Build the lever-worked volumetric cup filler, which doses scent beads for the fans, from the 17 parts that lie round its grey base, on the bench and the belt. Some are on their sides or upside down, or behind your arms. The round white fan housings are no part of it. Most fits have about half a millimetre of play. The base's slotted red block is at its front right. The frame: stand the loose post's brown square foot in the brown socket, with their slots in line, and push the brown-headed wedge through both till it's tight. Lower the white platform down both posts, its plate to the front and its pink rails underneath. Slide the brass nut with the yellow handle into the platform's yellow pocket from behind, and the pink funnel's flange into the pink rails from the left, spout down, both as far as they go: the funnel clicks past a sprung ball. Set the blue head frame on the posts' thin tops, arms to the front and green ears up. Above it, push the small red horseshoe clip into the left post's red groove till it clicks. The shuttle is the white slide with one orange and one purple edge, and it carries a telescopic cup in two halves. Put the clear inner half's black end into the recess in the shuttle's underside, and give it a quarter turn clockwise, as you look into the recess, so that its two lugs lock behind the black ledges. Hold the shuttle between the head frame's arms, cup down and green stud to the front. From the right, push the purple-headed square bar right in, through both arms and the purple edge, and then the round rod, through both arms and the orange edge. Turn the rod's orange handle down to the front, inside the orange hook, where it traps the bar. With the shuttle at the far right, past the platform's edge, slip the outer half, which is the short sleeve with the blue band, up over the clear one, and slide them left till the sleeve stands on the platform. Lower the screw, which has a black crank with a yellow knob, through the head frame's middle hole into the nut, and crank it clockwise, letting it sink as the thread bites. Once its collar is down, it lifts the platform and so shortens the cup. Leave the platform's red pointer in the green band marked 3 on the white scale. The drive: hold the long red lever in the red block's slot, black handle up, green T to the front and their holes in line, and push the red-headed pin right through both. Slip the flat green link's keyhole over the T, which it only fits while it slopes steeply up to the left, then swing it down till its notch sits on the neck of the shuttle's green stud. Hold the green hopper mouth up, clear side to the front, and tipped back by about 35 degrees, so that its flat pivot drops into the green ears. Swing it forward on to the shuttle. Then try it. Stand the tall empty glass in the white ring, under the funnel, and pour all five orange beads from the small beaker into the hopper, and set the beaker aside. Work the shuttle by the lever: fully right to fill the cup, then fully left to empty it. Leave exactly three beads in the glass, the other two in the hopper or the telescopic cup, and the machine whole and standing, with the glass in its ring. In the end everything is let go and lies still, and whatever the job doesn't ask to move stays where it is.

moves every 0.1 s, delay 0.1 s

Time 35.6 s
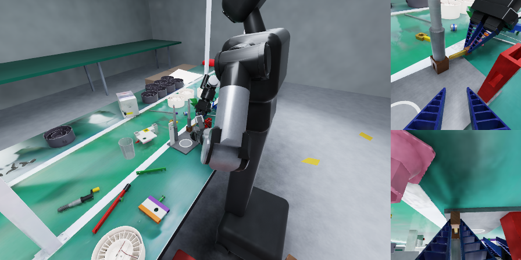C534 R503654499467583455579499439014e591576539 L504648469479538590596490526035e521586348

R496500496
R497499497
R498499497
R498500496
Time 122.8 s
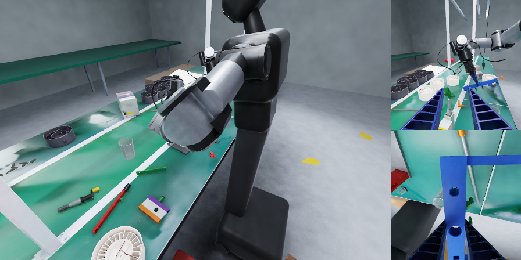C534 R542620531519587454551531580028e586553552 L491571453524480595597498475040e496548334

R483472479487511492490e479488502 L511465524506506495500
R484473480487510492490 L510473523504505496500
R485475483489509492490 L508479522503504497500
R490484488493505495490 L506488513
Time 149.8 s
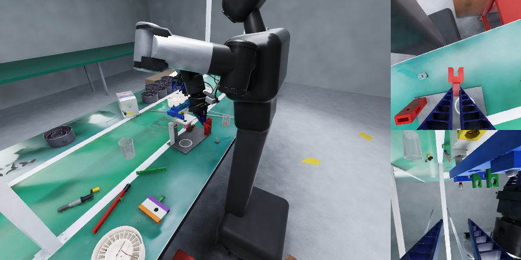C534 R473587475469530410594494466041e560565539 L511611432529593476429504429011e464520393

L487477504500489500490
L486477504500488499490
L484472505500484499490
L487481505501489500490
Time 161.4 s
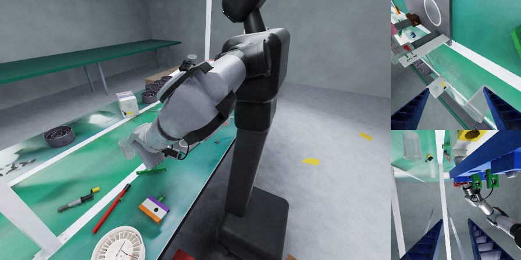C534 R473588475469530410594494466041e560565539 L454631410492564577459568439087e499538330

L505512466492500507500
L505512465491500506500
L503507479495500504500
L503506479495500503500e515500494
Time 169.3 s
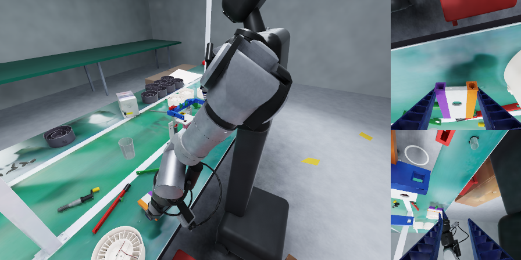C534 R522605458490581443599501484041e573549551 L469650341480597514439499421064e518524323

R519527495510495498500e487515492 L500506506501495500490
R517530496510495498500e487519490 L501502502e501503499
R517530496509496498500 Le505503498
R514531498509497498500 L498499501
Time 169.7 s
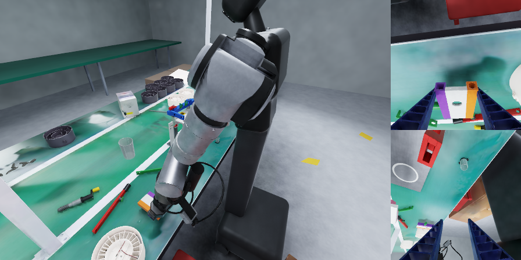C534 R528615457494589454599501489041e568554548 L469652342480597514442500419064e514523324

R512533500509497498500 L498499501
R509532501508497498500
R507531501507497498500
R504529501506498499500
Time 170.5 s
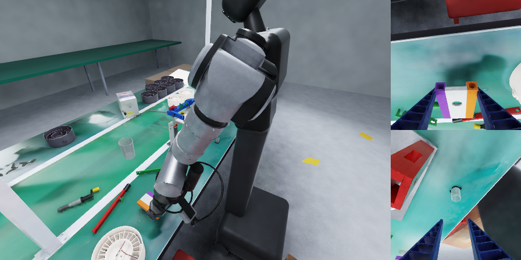C534 R532637457500596471600499496041e562566540 L469651343479597514442500419064e514523324

R501511500
R501509500
R501508501501500499500
R501507500
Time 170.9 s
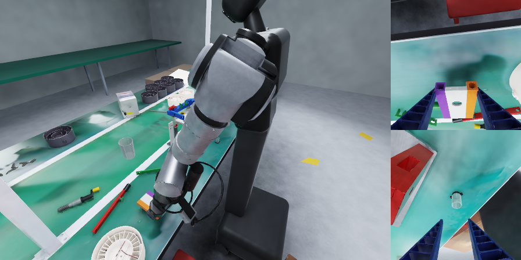C534 R532641457500596472600499496041e562568539 L469651343479597514442500419064e514523324

R500506500501500500500
R501506500
R501506500501499500500
R501504500
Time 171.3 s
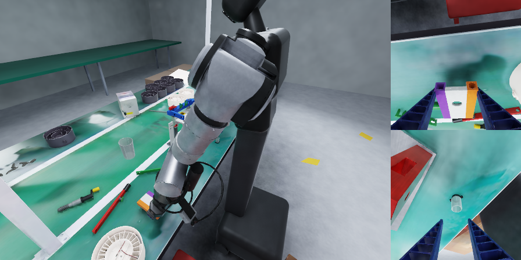C534 R532644457500596473600499497041e562569538 L469651343479597514442500419064e514523324

hold
hold
hold
R501509499
R501516497500498500500
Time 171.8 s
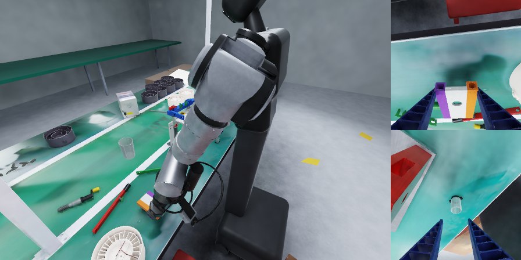C534 R532645457500597474600499497041e562570538 L469651343479597514442500419064e514523324

R502517496
R501509498
R501507498
R500508498
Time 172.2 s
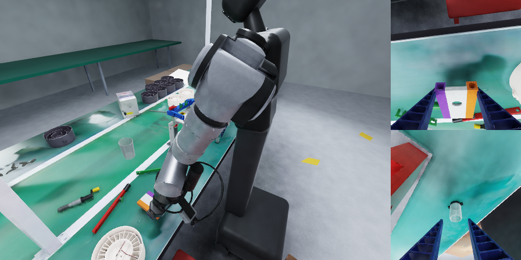C534 R533650456501597474600499499041e562572536 L469651343479597514442500419064e514523324

R501509498
R501507498
R501506498
R500505498
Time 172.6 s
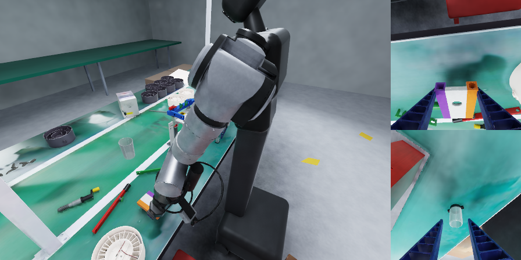C534 R533653455501597474600499499041e562573535 L469651343479597514442500419064e514523324

R500506499
R500506498
R501504499
R501501499500499500460
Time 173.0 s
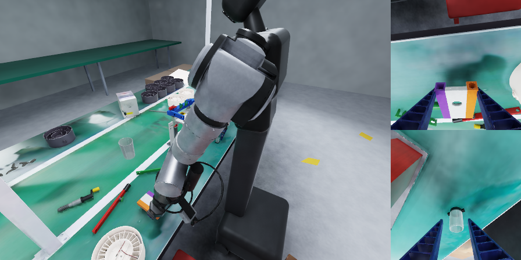C534 R533655454501597474600499499041e562574534 L469651343479597514442500419064e514523324

R500500500500500500460
R500500500500500500473e504503499
R500500500500500500481
R500500500500500500481
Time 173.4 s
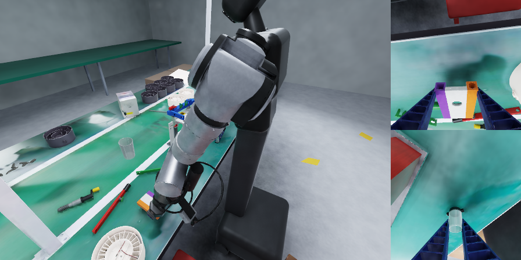C534 R533655454501597474600499500020e563575533 L469651343479597514442500419064e514523324

R500500500500500500481
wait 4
R501485499
R503470498499499499490
R500478498
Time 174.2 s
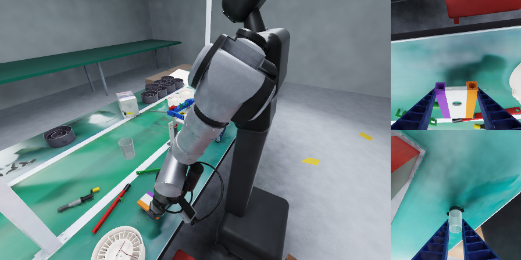C534 R534652454502596474600498500020e563574534 L469651343479597514442500419064e515524324

R500476498497499499490 L504487518507503501490
R505463496496498497490 L508473536514506502490
R500452494493496498490 L506466542516505503490
R499449493491495497490e498489507 L505466542515506504490
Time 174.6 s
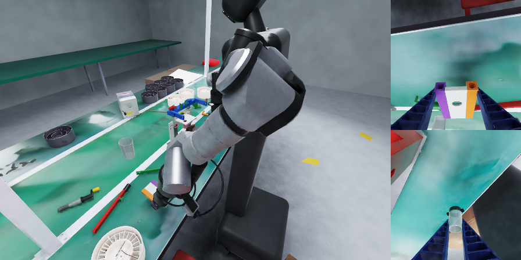C534 R536638452506595468600494503020e560570537 L472645352480594528437509423064e527527322

R495449494488496497490e502491507 L507467542515506503490
R494448491485496498490 L507467542516506503490
R488450495485497500490 L507466542516507503490e532522504
R485451495483497501490 L507466543515506503490e529526506
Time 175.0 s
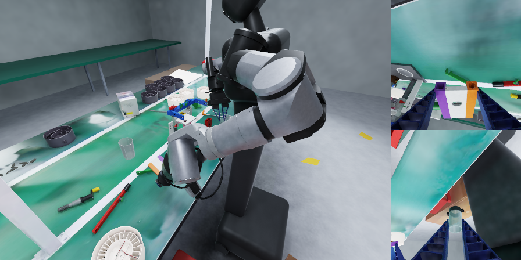C534 R535616448514586452599491512020e561565540 L476631370480584550430524433064e541531322

R483454498483497502490 L505466544515506504490
R482457499483498503490 L507466544516507504490
R481459501482499504490e510506501 L507466543516507504490e515527507
R481460503482499505490e510509499 L507467542515507503490e513531509
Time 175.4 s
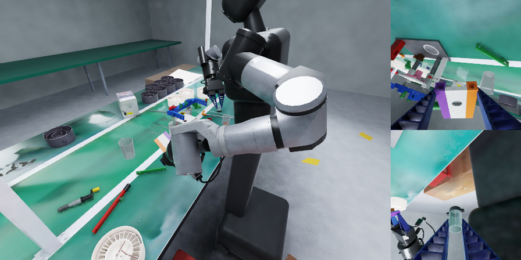C534 R529597447515571432598499520020e563562543 L479617388483569570423535446064e550540324

R481461504482500506490 L507466543515507504490
R481462506483500507490 L508465543516507504490
R481464509483500507490 L509466543516507503490
R481464511483501508490 L509467543516507503490e502537513
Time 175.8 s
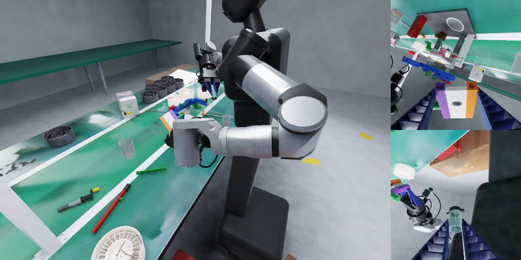C534 R522580449510552415597514520020e567566542 L483603406488551585417542463064e553550327

R481466514484502509490 L510466543516507503490e502543517
R482467516484502510490 L508465543516507504490
R482469518484502510490 L509465543516508504490
R482470519485502510490 L510465543516507503490e490537520
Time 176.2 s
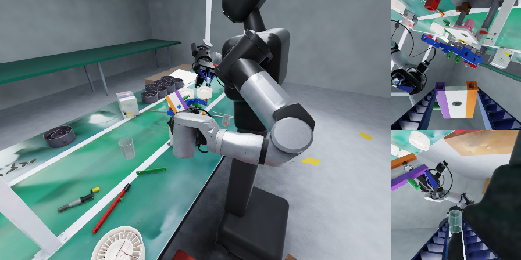C534 R514564456502528404593535513020e568569540 L487587426497527596412545484064e552566334

R485475519487502509490 L508470537514506503490e493538523
R488481517489503508490e499510492 L507474531512506503490
R488483516490503507490 L507477528511505503490
R489483517490502508490 L507477528511504502490e491526522
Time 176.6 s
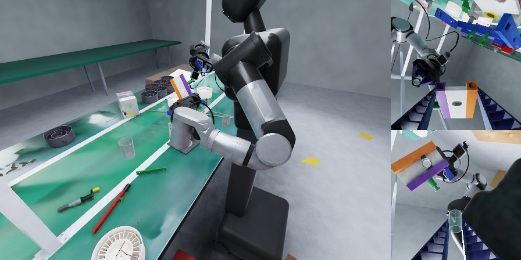C534 R509556462498514401588546504020e568573538 L490577438503511599410544498064e548576340

R489485519491503508490 L507477529511505502490e490528526
R489486519491503507490 L507475529511505503490
R489489518491502507490 L507476528510505503490
R488491516492503507490 L507476528511505502490
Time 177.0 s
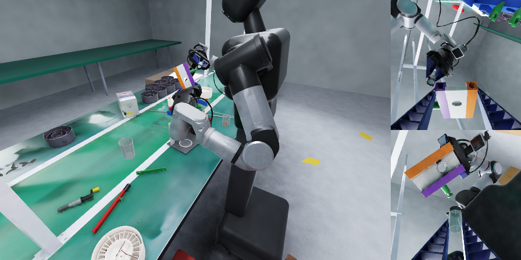C534 R505550469494500400582557495020e567575536 L493568450509496600409540510064e544586349

R489491515492503507490 L507477527511505502490e487521529
R494494510495501504490 L504487516506503501490e494515522
R495496505497501502490 L503488514505502501490
R495495504497501503490 L503487516506502502490
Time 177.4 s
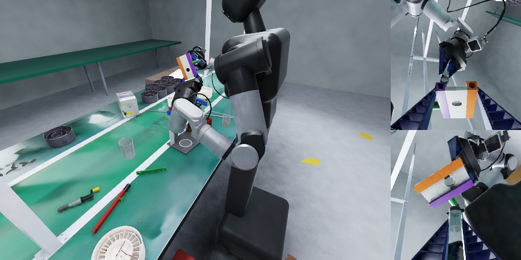C534 R502548474491490401577562487020e565576534 L495561459515485598409537519064e540592357

R495496504497501503490e498496502 L504487515506503501490
R496497503498501502490e499496504 L502490512505503501490
R496499502499501501490 L501491510504502501490
R497498502 L501493509503501501490
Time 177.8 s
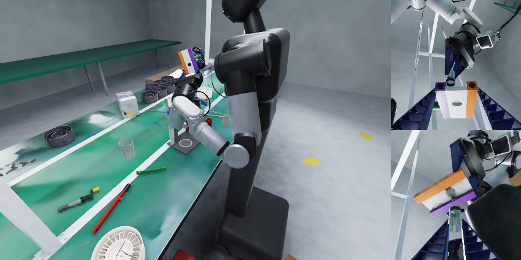C534 R500547476490486401575564484020e564575534 L497556465519478596409534525064e536595362

R498498501499500501490 L502495507503501500490
R498498501 L501496505
R497498499498500502490 L500497503
R496498498498501502490 L500498501
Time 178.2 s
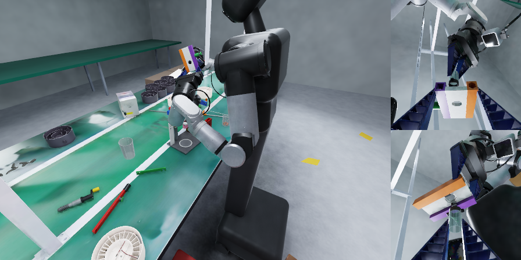C534 R499547476490485402574565483020e563575534 L497554467520475595410533527064e535596365

R495498497498501502490e499498502
R495498497e499497502
R497500498
hold
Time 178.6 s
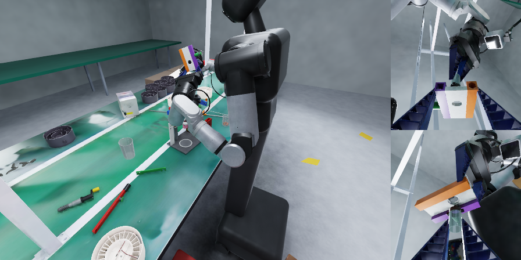C534 R497546475490483402572567481020e563575533 L497554467519475595410533527064e535596365

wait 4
R499500498499500499490
R498500496
R499500495499500499490
R499500495
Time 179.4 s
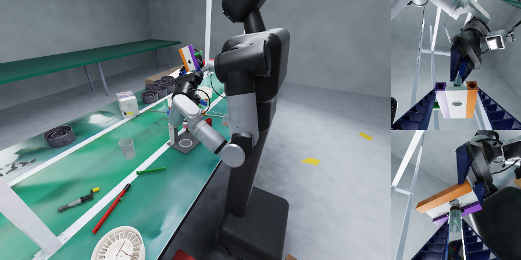C534 R497546474489482402573566480020e562575533 L497554467520475595410533527064e535596365

R499500495499500499490
R499500496
R500501496
R500501496
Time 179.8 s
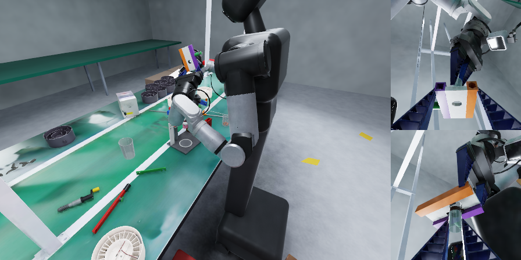C534 R496546472489481402573565479020e562576532 L497554467520475595410533527064e535596365

R500500495
R499500495
R499500496
R500500496
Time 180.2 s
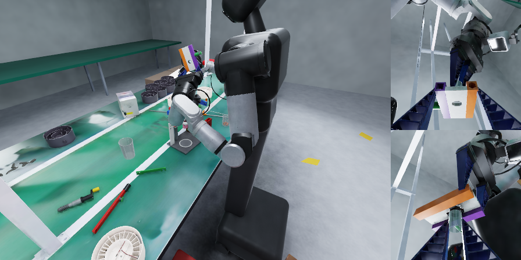C534 R495546470489481403574564479020e562576531 L497554467520475595410533527064e535596365

R499500496
R499500496
R500500497
hold
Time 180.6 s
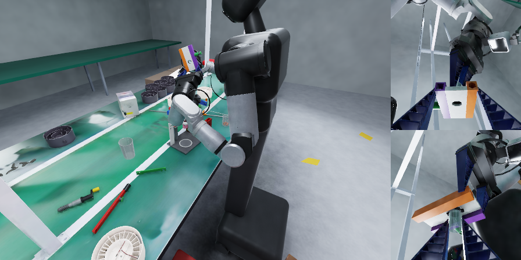C534 R495546469489481403574564479020e561577531 L497554467519475595410533527064e535596365

R500500500
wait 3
R500500500498500492490
R500500500495500485490
R500500500494501483490
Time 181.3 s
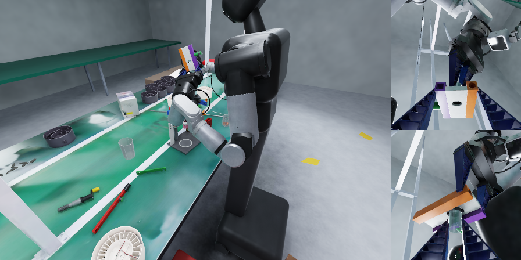C534 R495546469488479403579558478020e563577531 L497554467519475595410533527064e535596365

R500500500495501482490
R500500500495501483490
R500500500495501483490
R500501500495501483490
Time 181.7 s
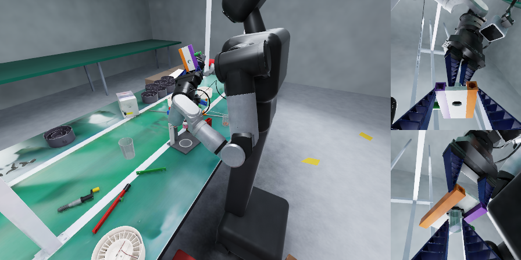C534 R495546469480475405592529473020e570579532 L497554467519475595410533527064e535596365

R500501500495501483490
R500500500494500482490
R500500499494500482490
R500501499495501483490
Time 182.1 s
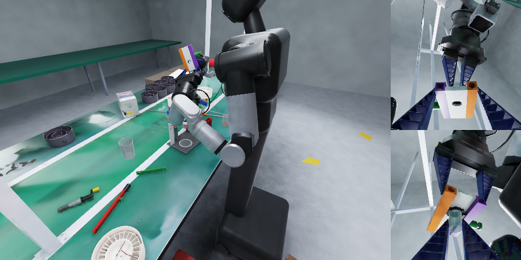C534 R494546469474474407596505471020e576580534 L497554467519475595410533527064e535596365

R500501500495501483490
R500501499495500483490
R500501499495500483490e516499503
R501501499495501482490e516498503
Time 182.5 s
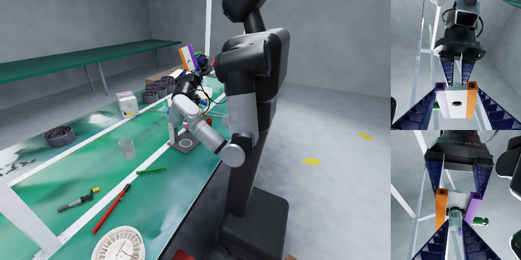C534 R494546469466474409593478472020e583578536 L497554467519475595410533527064e535596365

R501501500495501483490
R501501499495501483490
R500501499495500483490
R501501499495500483490
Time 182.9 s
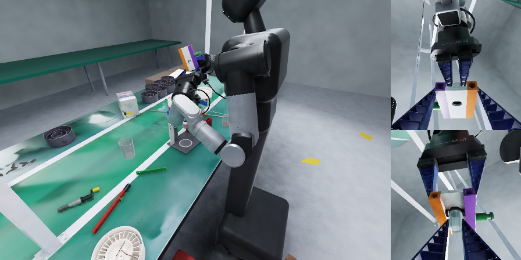C534 R494546469459477412584452474020e589576538 L497554467519475595410533527064e535596365

R501501499495501482490
R501501499495501482490
R501501499495500483490
R500500500500500500490
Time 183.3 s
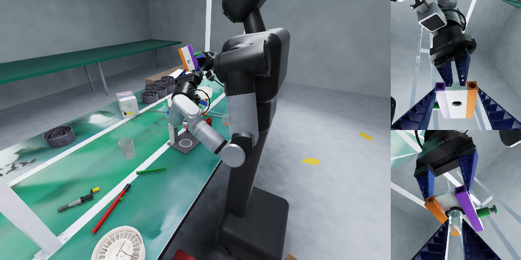C534 R494546469452481414568430478021e594571542 L497554467519475595410533527064e535596365

R500500500500500500490
R500500501498500495490
hold
hold
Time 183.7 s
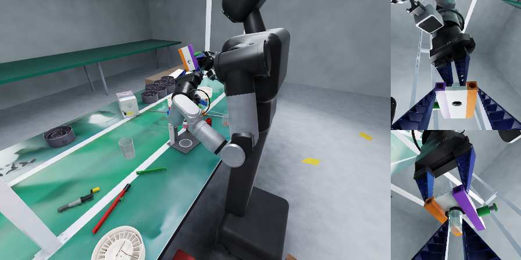C534 R494546469452482414565427479020e594569543 L497554467519475595410533527064e535596365

hold
R500500501500500500514
R500500501500500500510
R500500500500500500507
L497500500
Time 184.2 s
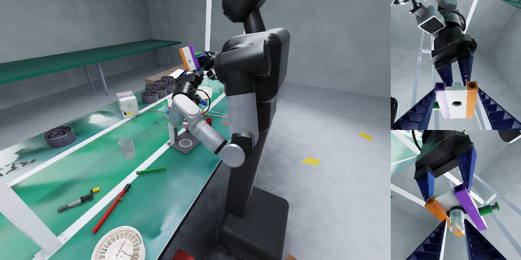C534 R494546469452482414565427479029e594569543 L498554467520475595410533528064e535596365

L497500500
L498500500
L498501500
L498501500
L498501500
L498501500
L498501500
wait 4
R504501509
R509502517501500499500
R509503521502501496500 L499504499495502505490
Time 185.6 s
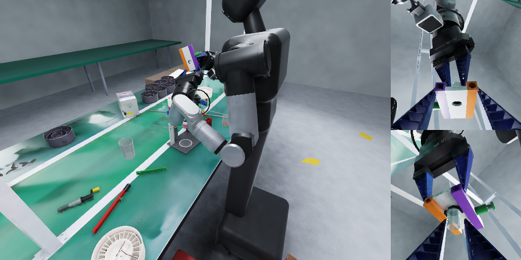C534 R496546471453482414565427479029e596568544 L497554467520475595410533528064e534596364

R509502519503501495500 L499509497489505509490
R508501516505501493500 L499510497486506511490
R508501514506501491500 L499509497486506512490
R508503512507501489500e513472509 L500508497487507512490
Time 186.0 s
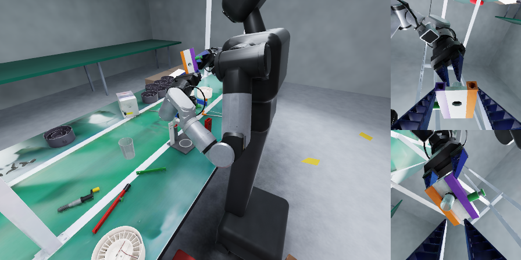C534 R499547479450491414558423474029e602560547 L497558466528493596408527528064e523593359

R507506511508500487500e510470508 L499509498487507511490
R507510510509500487500 L498510498487506511490
R507514510509501487500 L498510497487506511490
R507520509509501486500 L498509497486506511490
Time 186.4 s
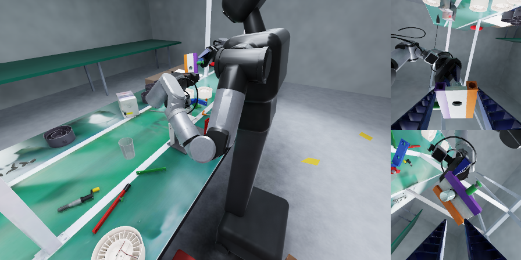C534 R503551484450511414542416465029e606546551 L496563465536517592407518533064e507585355

R506524510509500486500 L498509497486506511490e462469492
R507530510509500486500 L499510497487506511490e464466492
R506533511509501486500 L498510497487506511490
R506535509508501487500 L498509497487506510490
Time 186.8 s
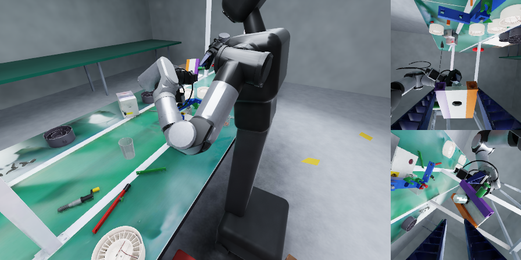C534 R506562488454532417523414454029e607535552 L495567464539541583408510538064e493574353

R505534509508500489500 L498508497488506510490
R503525506505500492500 L499506498491504507490e480470498
R500510503502500497500 L499506498491504507490e479465499
R500502501 L498509497488505510490
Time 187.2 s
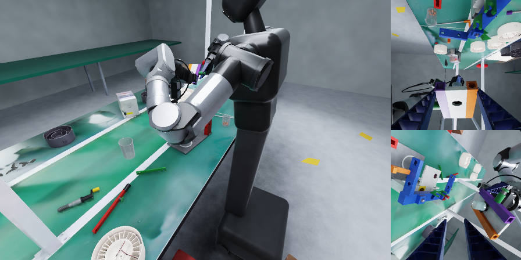C534 R508574490460546421511417446029e605532553 L495571462538560571410505544064e481561355

L498510497486506511490
L498509497486506511490
L497509496486506511490e479460516
L497509496486507511490e481458517
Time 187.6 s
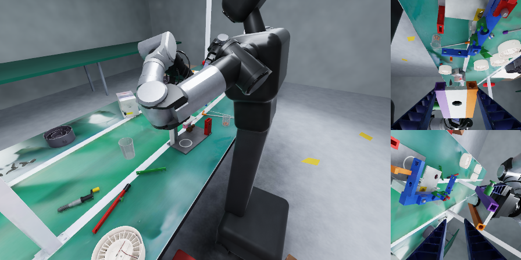C534 R508574490460546421511417446029e605532553 L494576461532578553414501551064e472549362

L496509497486506511490
L497510497487506511490
L498510497488506510490e490477524
L498510497489505509490e492474522
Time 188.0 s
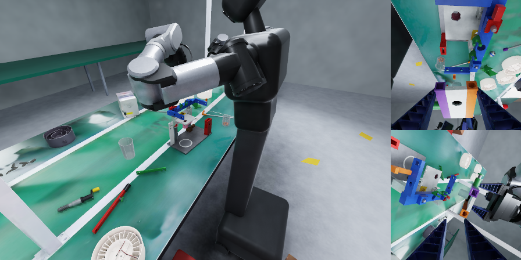C534 R508574491460546421511417446029e605532553 L493580459525590536418499558064e467539370

L497511498491503507490
L498511499493503505490
L499508499495502504490e498485508
L499506499498501502490e500482501
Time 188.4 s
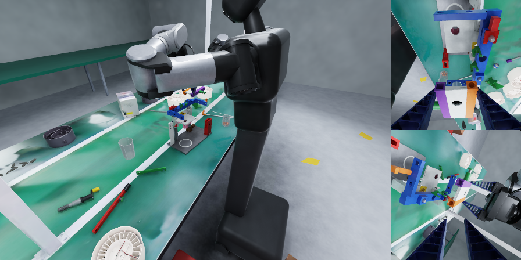C534 R508574491460546421511417446029e605532553 L492585459518595524422499562064e464533378

L498505499499500502490
L500506499
L500505500499501501490
L500506500e501484501
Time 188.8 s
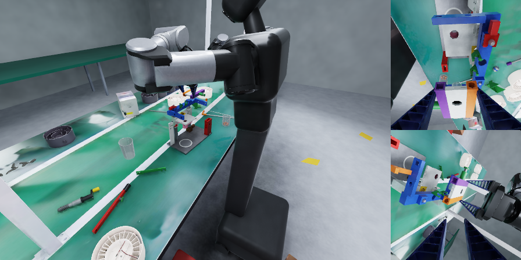C534 R508574491460546421511417446029e605532553 L492587459516596522422498563064e464529378

L500506499498500501490e501480500
L498502499
hold
hold
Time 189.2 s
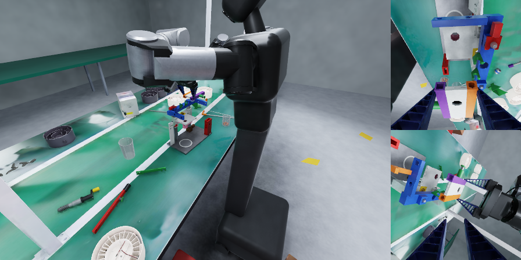C534 R507574491460546421511417446029e605532553 L492589458515597520422499563064e464525379

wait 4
L500507500
L500515500
L501520499
L502520500e500499499
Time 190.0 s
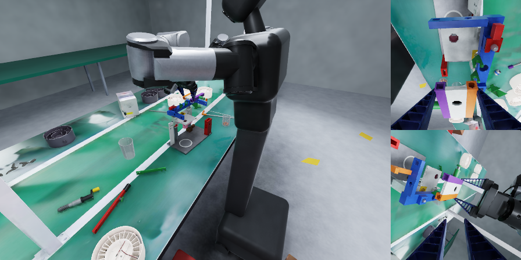C534 R507574491460546421511417446029e605532553 L492593459514597521422498563064e464526379

L502519500e500498500
L500517500
L502516501
L504518499
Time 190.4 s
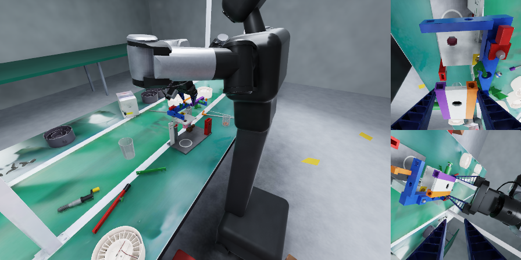C534 R507574491460546421511417446029e605532553 L492599460514597522422498563064e464527379

L500500500500500500490
L500500500500500500490
L495495501
L499498499
